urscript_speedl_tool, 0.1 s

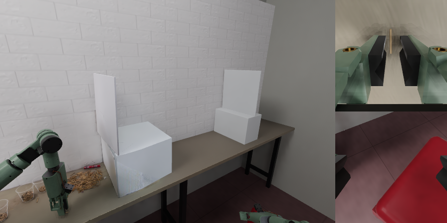R 430 753 647, 0 66 75, 100 -2 1, 75. L -440 584 526, 0 100 -1, 14 -1 -99, 14. Base. Camera 609, 0 29 96, 100 0 0

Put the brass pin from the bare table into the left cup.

speedl(in_tool([0.000, 0.000, 0.000, 0.00, 0.00, 0.00]), a=5) # right
rq_move(0) # right
speedl(in_tool([-0.004, -0.007, 0.026, 0.06, 0.00, -0.03]), a=5) # left
rq_move(200) # left
set_base([0.000, 0.000, 0.00])
